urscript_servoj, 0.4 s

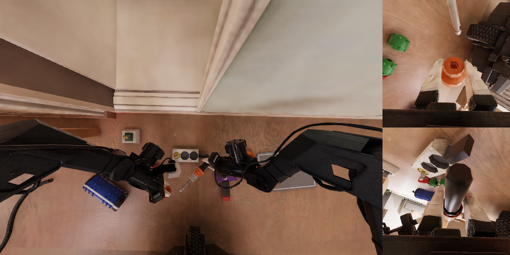R joints 30 121 -49 -43 13 63, 179 -59 97, -15 61 -78, -77 -57 -30, 25. L joints -29 111 -56 6 -14 38, 99 104 164, -66 -41 -63, -56 -30 77, 28. Camera 357 7 605, -3 0 -100, -1 -100 0
servoj([0.5199, 2.1145, -0.8635, -0.7448, 0.2303, 1.0961]) # right
rq_move(193) # right
servoj([-0.5113, 1.9442, -0.9781, 0.1097, -0.2458, 0.6609]) # left
rq_move(185) # left

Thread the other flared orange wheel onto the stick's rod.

rq_move(255) # right
servoj([-0.5625, 2.0885, -1.1920, 0.3800, -0.1798, 0.4338]) # left
rq_move(255) # left
